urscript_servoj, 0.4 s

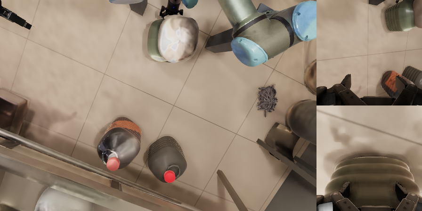R joints 144 15 87 -163 -68 212, -21 67 113, -57 -16 -81, 29 -96 -2, 88. L joints 206 -59 114 -129 -71 -65, -402 621 637, -18 -41 -89, 1 -91 42, 87. Camera -314 85 1531, -18 -14 -97, 43 -90 5
servoj([2.5053, 0.2614, 1.5188, -2.8385, -1.1947, 3.6982]) # right
rq_move(0) # right
servoj([3.5908, -1.0218, 1.9951, -2.2430, -1.2314, -1.1271]) # left
rq_move(2) # left

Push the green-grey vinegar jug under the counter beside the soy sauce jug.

servoj([2.4982, 0.2661, 1.5181, -2.8399, -1.1971, 3.6919]) # right
